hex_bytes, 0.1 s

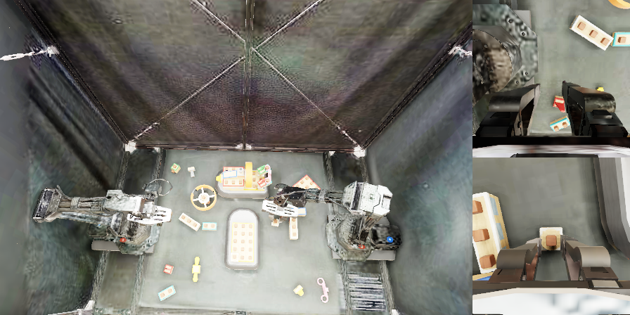R 176 1196 274, -6 97 -25, -98 0 22, 24. L -309 1030 226, 0 100 -1, 100 0 -4, 26. Camera 1228, 0 90 44, 100 0 0

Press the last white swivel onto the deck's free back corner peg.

7FC8007FF8008008008DC8008008008008008007DA
